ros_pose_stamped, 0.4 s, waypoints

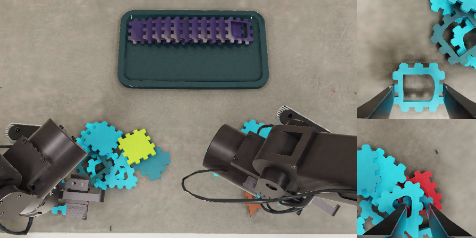R 164 -150 24, 24 -26 -93, -58 -81 7, 24. L 134 200 24, 16 0 -99, -8 -100 -1, 52. Camera -9 12 701, 37 0 -93, 0 -100 0
right_pose: {position: {x: 0.1639, y: -0.1503, z: 0.0238}, orientation: {x: 0.938, y: -0.296, z: 0.158, w: 0.088}}
right_gripper: {position: 0.0237}
left_pose: {position: {x: 0.1337, y: 0.2000, z: 0.0244}, orientation: {x: -0.996, y: 0.041, z: -0.082, w: 0.003}}
left_gripper: {position: 0.0519}

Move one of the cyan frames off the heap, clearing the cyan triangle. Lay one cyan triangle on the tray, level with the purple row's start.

right_pose: {position: {x: 0.1646, y: -0.1494, z: 0.0227}, orientation: {x: 0.938, y: -0.296, z: 0.160, w: 0.082}}
right_gripper: {position: 0.0000}
left_pose: {position: {x: 0.1370, y: 0.1985, z: 0.0155}, orientation: {x: -0.995, y: 0.041, z: -0.089, w: 0.002}}
left_gripper: {position: 0.0410}
